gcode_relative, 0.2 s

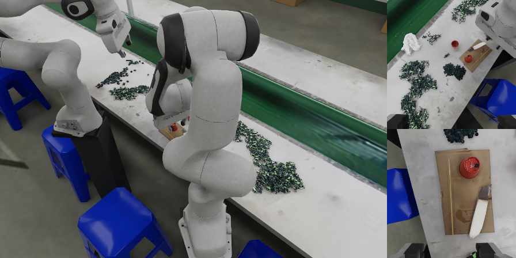R 210 -37 115, -6 -7 -100, 98 -22 -4, 46. L 212 237 376, 17 -20 -96, -80 -60 -1, 78. Camera -339 -629 941, 51 46 -73, 67 -74 -1

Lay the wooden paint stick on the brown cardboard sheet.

T1 G91 G1 X0.0 Y-0.6 Z-0.6 A0.1 B0.3 C-0.1 S44.2
